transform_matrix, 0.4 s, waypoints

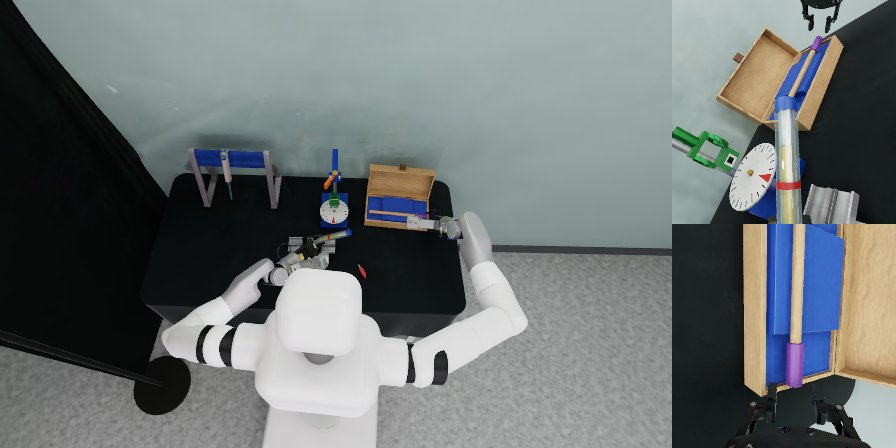R 604 -349 91, 60 24 -76, 79 -3 62, 34. L 472 61 90, 78 -53 -34, -59 -42 -69, 24. Camera -157 -39 1333, 49 3 -87, 8 -100 1
right matrix: -0.129 0.788 0.602 0.604 0.969 -0.027 0.244 -0.349 0.209 0.615 -0.760 0.091; gripper: 0.034
left matrix: -0.218 -0.590 0.777 0.472 -0.737 -0.422 -0.528 0.061 0.640 -0.688 -0.343 0.090; gripper: 0.024

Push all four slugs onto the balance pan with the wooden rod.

right matrix: -0.137 0.791 0.596 0.628 0.968 -0.022 0.251 -0.338 0.212 0.611 -0.762 0.063; gripper: 0.028
left matrix: -0.219 -0.590 0.777 0.473 -0.738 -0.421 -0.528 0.061 0.638 -0.689 -0.343 0.090; gripper: 0.005
